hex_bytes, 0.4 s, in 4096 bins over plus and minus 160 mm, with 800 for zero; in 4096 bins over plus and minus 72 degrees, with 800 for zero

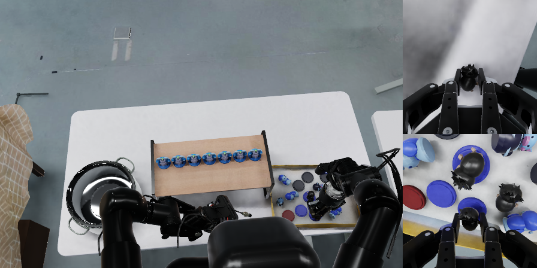R 387 1245 287, -11 96 -24, 97 16 16, 32. L 66 1251 267, 41 89 20, 45 0 -90, 28. Camera 1278, -2 90 44, 100 2 0

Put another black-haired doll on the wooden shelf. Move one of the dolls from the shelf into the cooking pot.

7D37D074E7FF808802DE3828804706800801801DC0
